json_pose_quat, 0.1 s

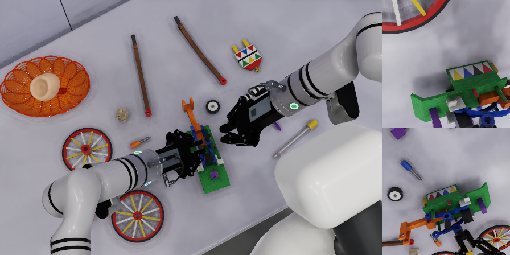R 270 -9 195, 20 59 -79, -87 48 14, 15. L 299 29 101, 5 -75 -66, 93 -21 30, 10. Camera 14 224 1205, 28 -17 -94, -53 -85 0
{"right": {"position": [0.270, -0.009, 0.195], "rotation": [0.243, -0.460, 0.826, 0.219], "gripper": 0.015}, "left": {"position": [0.299, 0.029, 0.101], "rotation": [0.352, 0.746, 0.523, -0.214], "gripper": 0.010}}

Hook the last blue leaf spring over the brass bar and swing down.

{"left": {"position": [0.306, 0.029, 0.099], "rotation": [0.304, 0.743, 0.544, -0.245], "gripper": 0.000}}
